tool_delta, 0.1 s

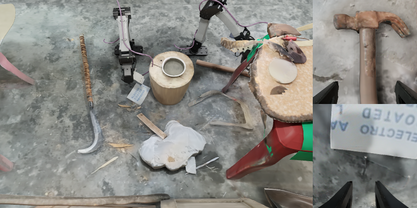R -151 1229 777, 0 100 2, -34 1 -94, 24. L 617 1187 879, 47 87 -14, -33 2 -95, 62. Camera 1297, 1 89 45, 100 -1 0

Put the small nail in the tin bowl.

R500500501500500500499 L501499496500501499501
